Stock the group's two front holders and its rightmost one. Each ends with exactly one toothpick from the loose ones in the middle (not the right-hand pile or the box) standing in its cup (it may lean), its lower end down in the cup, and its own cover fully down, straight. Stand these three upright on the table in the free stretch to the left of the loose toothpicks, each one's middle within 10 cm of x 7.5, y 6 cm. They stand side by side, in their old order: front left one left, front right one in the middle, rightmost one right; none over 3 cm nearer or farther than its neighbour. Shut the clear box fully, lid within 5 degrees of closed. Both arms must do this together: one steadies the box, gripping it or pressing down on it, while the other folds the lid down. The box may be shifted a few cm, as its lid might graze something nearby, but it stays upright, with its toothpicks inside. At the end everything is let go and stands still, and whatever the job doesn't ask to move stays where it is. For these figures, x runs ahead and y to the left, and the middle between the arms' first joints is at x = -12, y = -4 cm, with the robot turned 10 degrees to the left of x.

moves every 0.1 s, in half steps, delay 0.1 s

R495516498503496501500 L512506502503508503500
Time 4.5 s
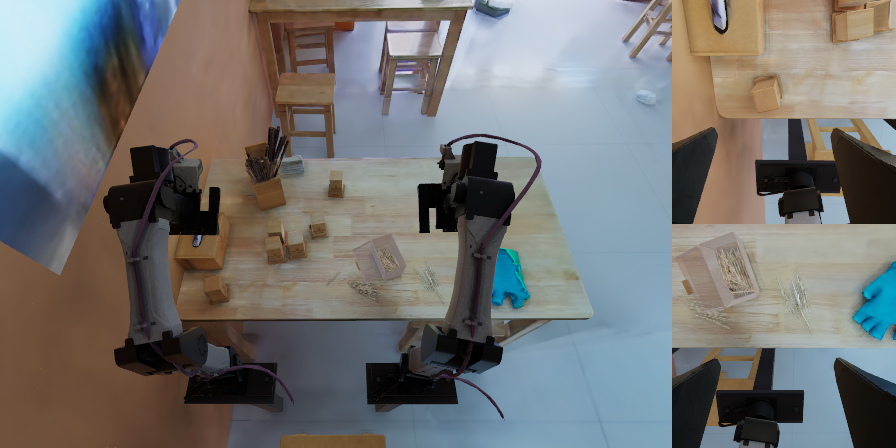C559 R557673348500587549600500500087 L420675348498588547600502500087

R490532498507492501500 L523510503508516503500
R477564492517484504500 L548518506518534508500
R464582482525474507500 L569518504529548512500
R454602472527466508500 L587522501534562514500
R448612474530462509500 L593528500535566516500
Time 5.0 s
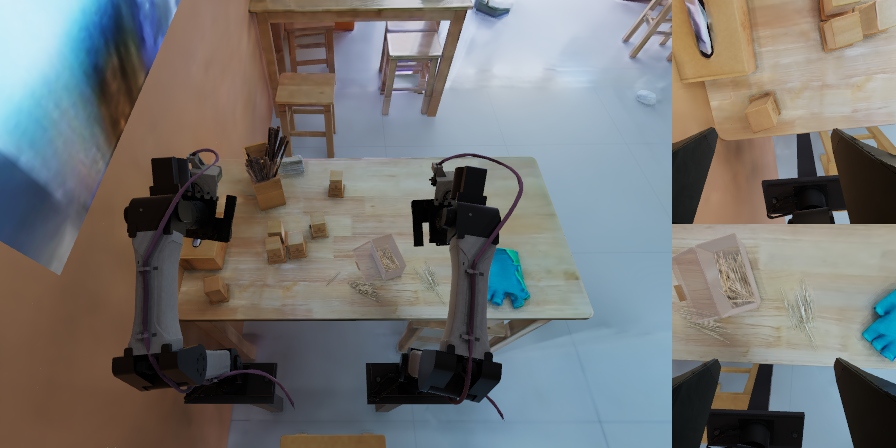C559 R554690347495582557600500509087 L429681351504582557598509480087

R444622476529460512500 L597534503533570517500
R442624476529458512500 L597538503531570517500
R443620478529458512495 L595538504532572519500
R447616481528460510495 L594536502532572519500
R455600486526468511500 L596536501534572518500
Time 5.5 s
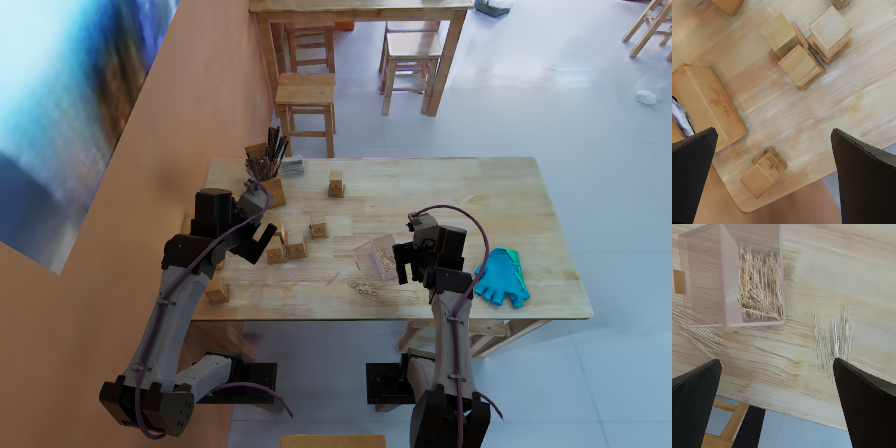C559 R546719344476569569595501531083 L449691353525569568577528443087

R464590491522474510500 L597536503534574518500
R473570498517482510500 L596536501534574520500
R481560501515488509500 L598536500534574520500
R486544502510492509500 L600534500536576520500
R488534498506496508500 L600534500536576520500
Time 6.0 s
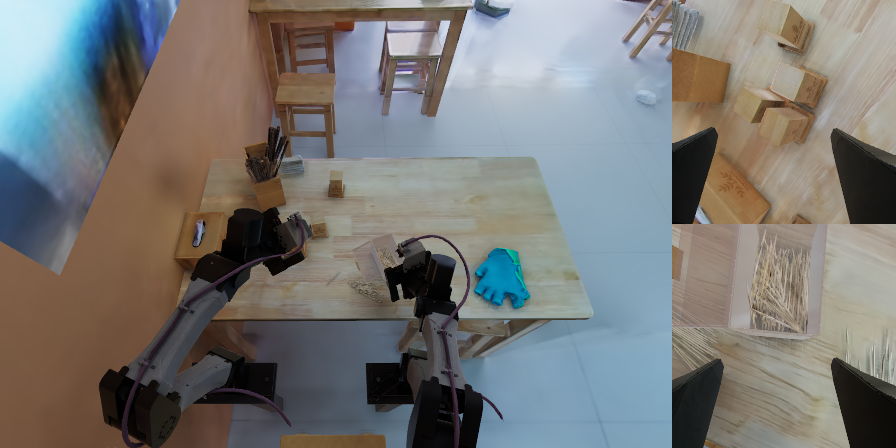C559 R542736344467558574591500540083 L467701355548558566542551425087

R491514499505496507500 L602540501534576520500
R494502500502498506500 L604548500534578520500
R494496500502498506500 L603548498534578520500
R496494502 L604546496534580520500
R496494502 L604544496536578518500
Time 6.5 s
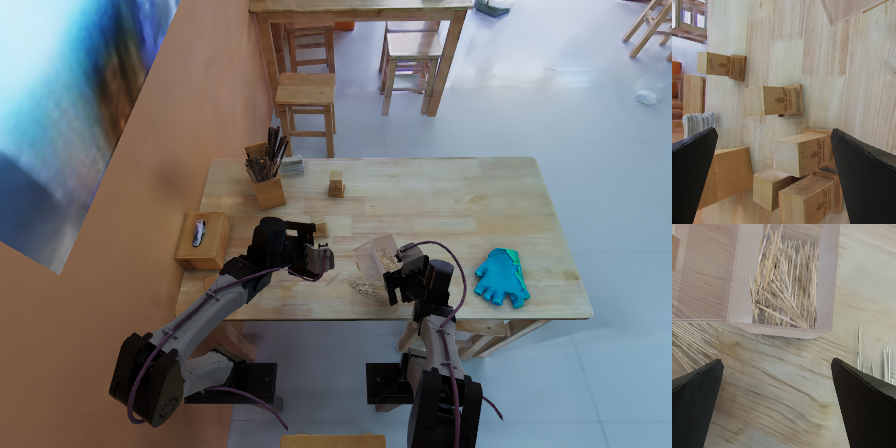C559 R541739343466558574591501541083 L486711357568553550499570429087

R496494502 L604542496537578517500
R496496502 L595546495535566511500
R496498502 L588544498534558508500
L572544500531542502500
L560550499524530501500
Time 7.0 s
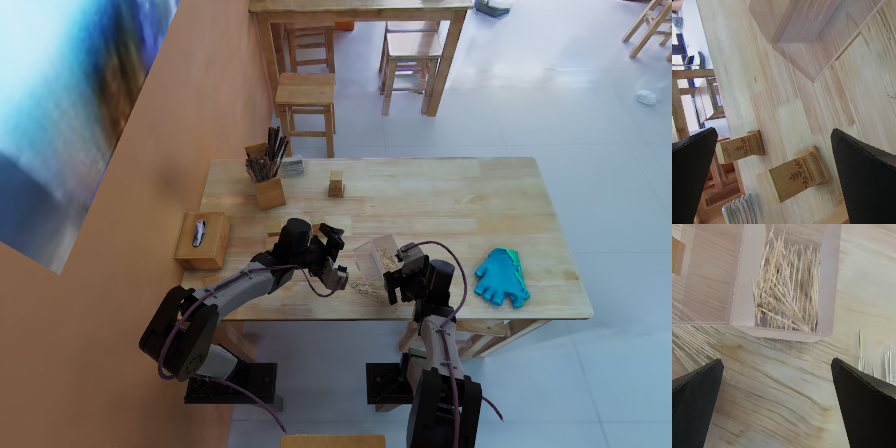C559 R541738344464556575591502542083 L502722360580550534470582451087

L543546493515520500500
L531540491508514499500
L520520492506510498500
L513510490502508499500
L511502489500508500500
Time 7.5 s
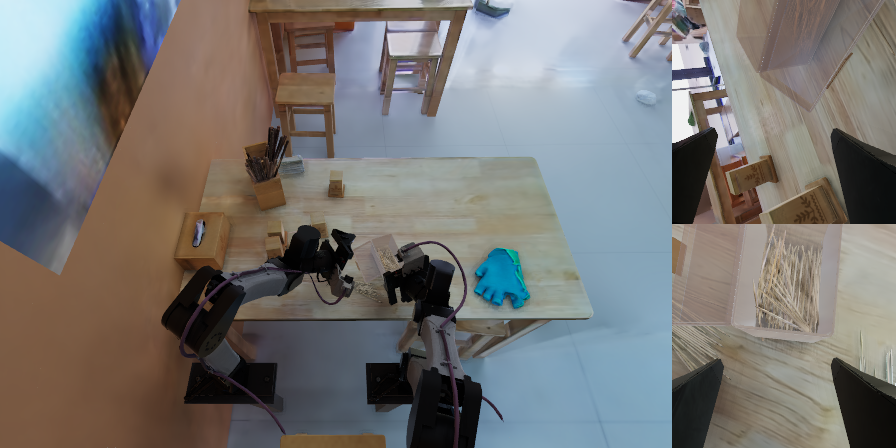C559 R541738344464556575591502542083 L507729361582547532467585460087

L511500491499508498500
L511500491499506498500
L511500491499506498500
L510500492
L507500495
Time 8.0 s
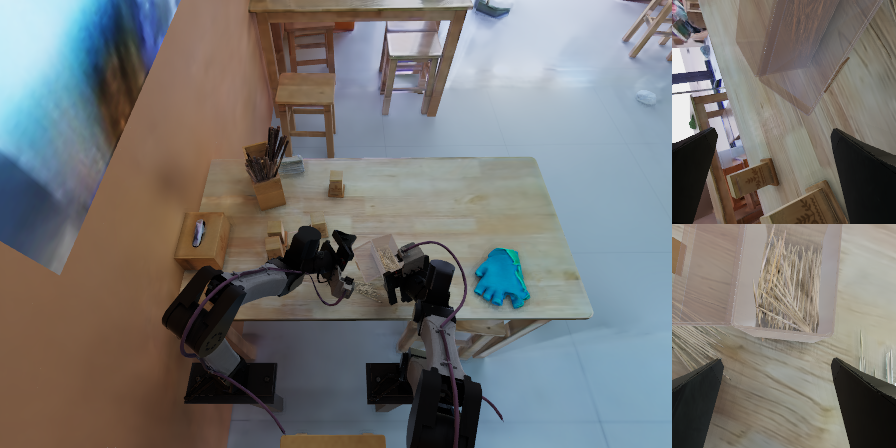C559 R541738344464556575591502542083 L508729360583547531466585461087

L506500498
hold
hold
L501496502
L501496502
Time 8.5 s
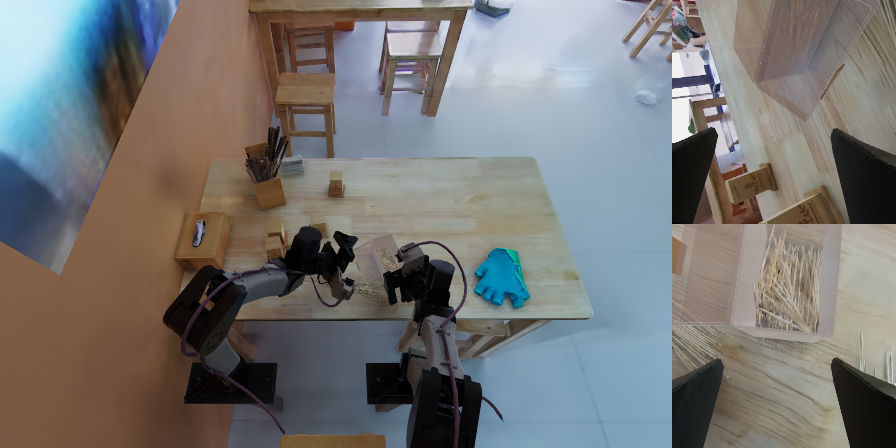C559 R541738344464556575591502542083 L508729360583547530466585461087

L501496502
L499496503
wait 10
R500504504504500500500 L502500499506502498500
R499508509510500502500 L503504497509504496500
R496518512515502509500 L504518490515506494500
R492526512517502515500 L502540478517508495500
R487528510514502518500 L501556471516510498500
R483530507510500518500 L503560466516510498500
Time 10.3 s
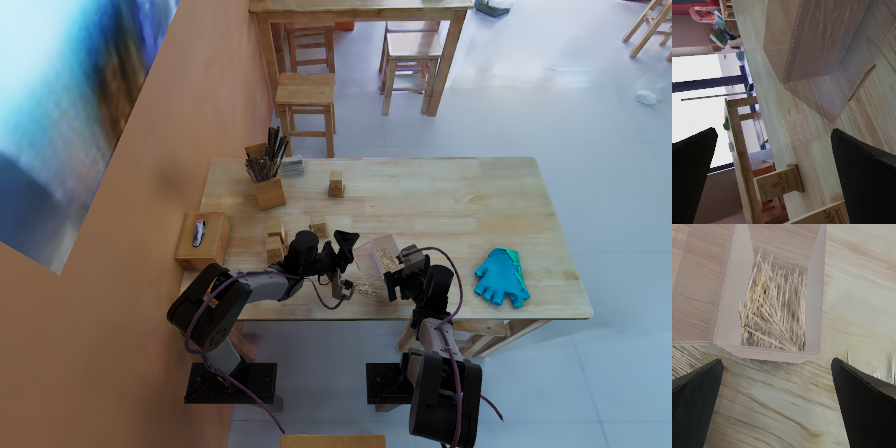C559 R541740349465542584592497540083 L510727361588534534473593477087

R482522510504500516500 L503550471513510499500
R482520508500498515500 L502548473507508501500
R486512508500498511500 L499536481502506504500
R485510506499496509500 L499528483
R486506502499496507500 L498522486
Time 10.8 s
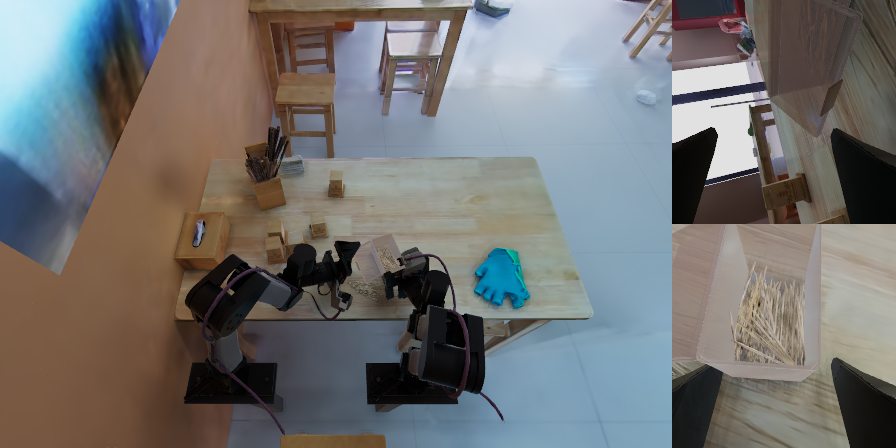C559 R540743352464535587592500538083 L511731358590529533474596487087

R488502498498496505500 L496522486
R490500498500496504471 L496522486
R490498498499496503471 L496522486
R490500498499496503483 L498518490
R490500498499496503492 L500510494
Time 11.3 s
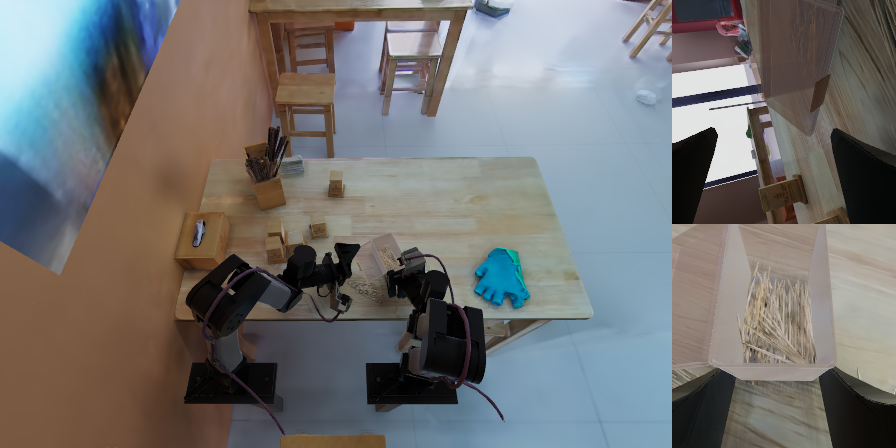C559 R540743352464535586592501538062 L511733357590530532473595486087

R492500497499496503492 L499506498
R492500497499496503492
R493500499
R495500498
hold
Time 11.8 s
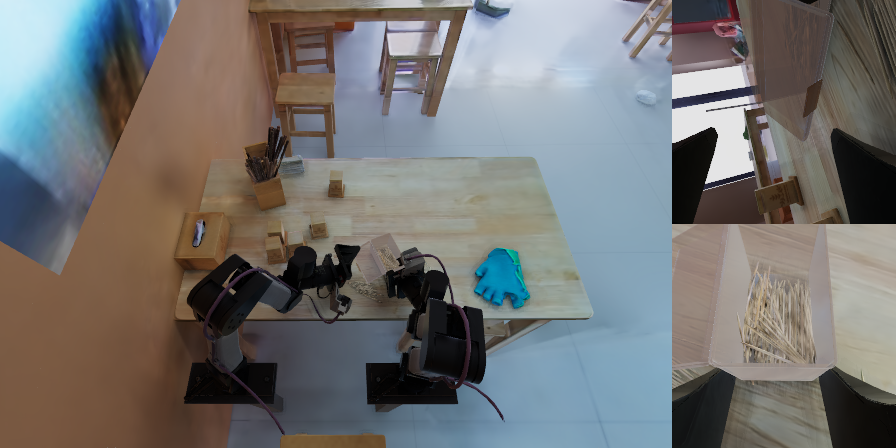C559 R539743352462535586592502540062 L511734357590531532473595485087

hold
hold
hold
hold
L507504501502496499500
L514506503504490498500
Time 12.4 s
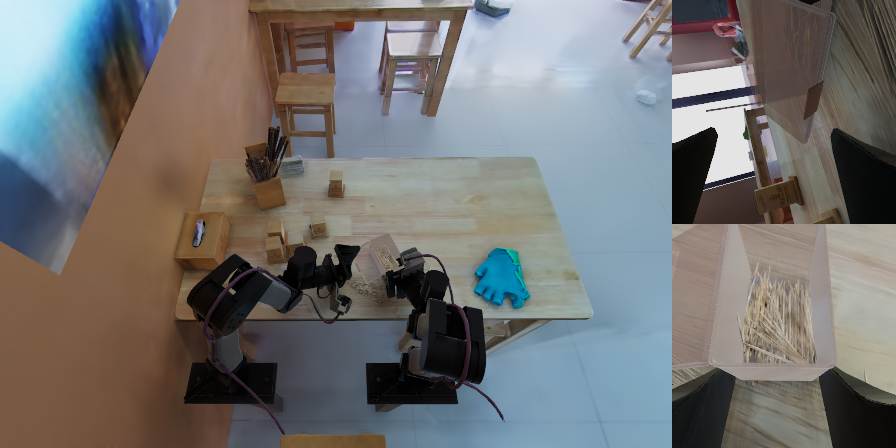C559 R539743352462535586592502540062 L511734357590530532473595486087

L525512507504486498500
L530516514502482499500
L532512526501484497500
L539498536503486497500
L539480542506488493500
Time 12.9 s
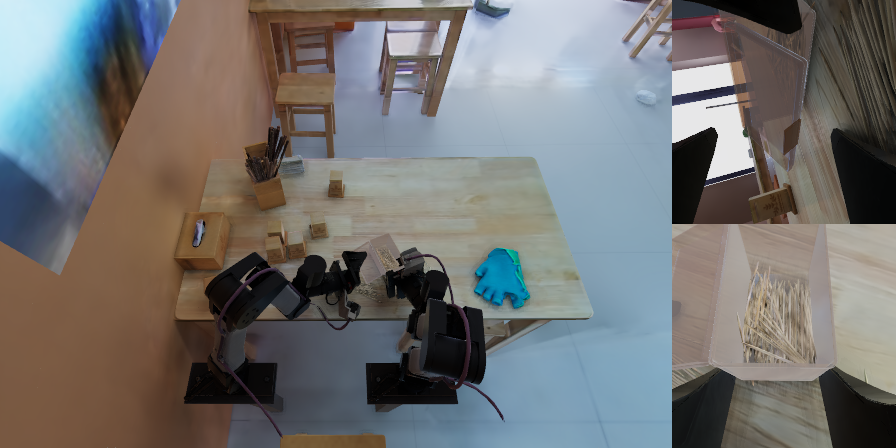C559 R539743352462535586592502540062 L517740356588531535472595486087

L537474537508490492500
L522472528504492494500
L514468522504494494500
L503456518503494497500
L500442515503494497500
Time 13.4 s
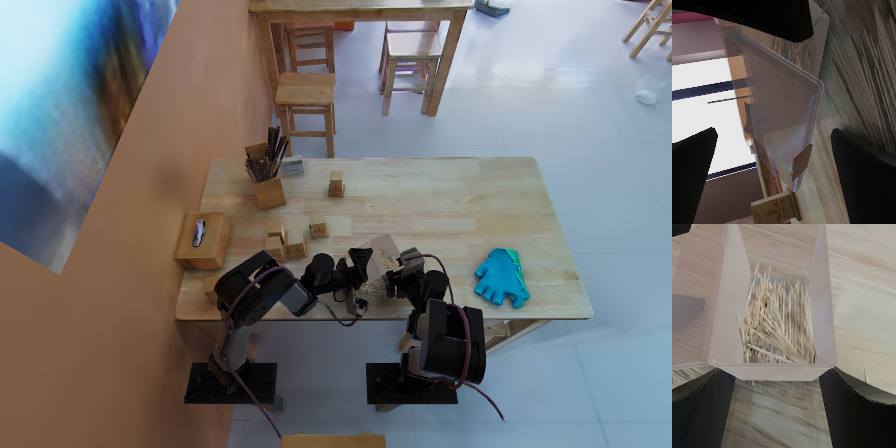C559 R539743352462535586592502540062 L520740358587532537472595486087

L498424516505494496500
L496412517505496496500
L498404520502494499500
L503396523497492499500
L512386534491488495500
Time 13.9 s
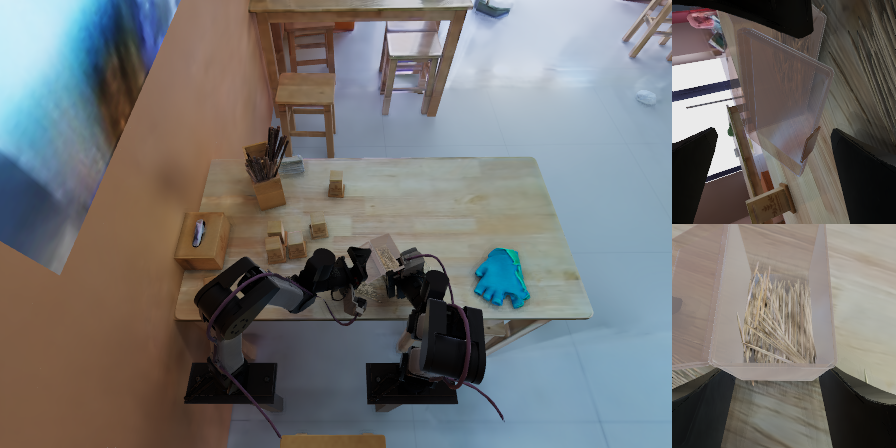C559 R539743352462535586592502540062 L518735355584542534464590477087

L513384542484482492500
L516392548476478488500
L522386552473474483500
L527384554473472481500
L530380557474470478500
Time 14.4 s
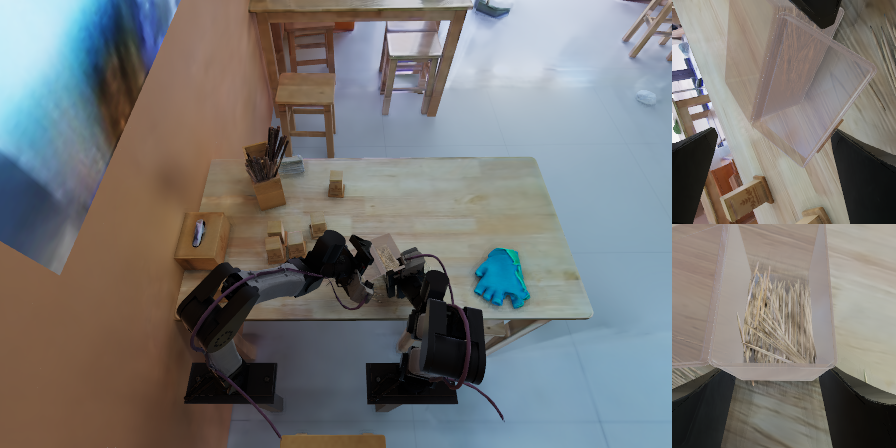C559 R539743352463535586592503539062 L517731358575558530461577450087

L537382558475470476500
R493500499 L542390558475470476500
R485500495501492502490 L545404557473470477500
R477500492501486502490 L545416555472468479500
R472500490502484504490 L548426554470468480500
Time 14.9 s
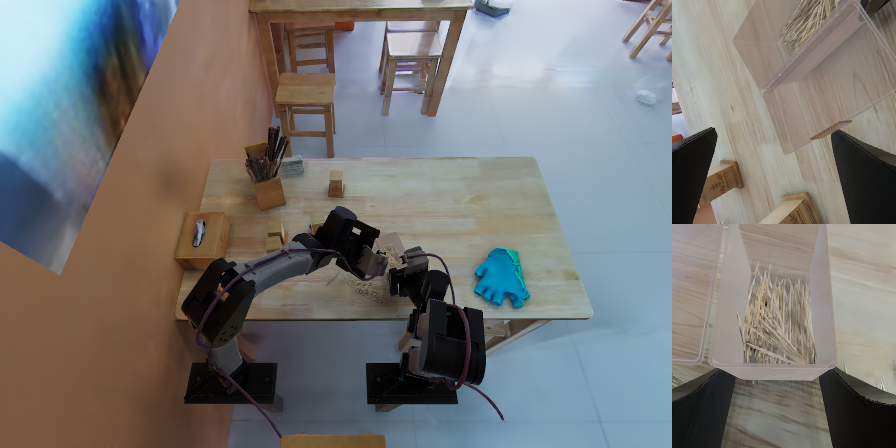C559 R543743353471536589595501531062 L519724364569566529474560425087

R468500490502480504490 L549432551470466480500
R462500488502478504490 L551442550472466479500
R455500486502474504490 L552450548470466480500
R451500486502470506490 L553462545470464480500
R446500484500468506490 L554474542468464481500
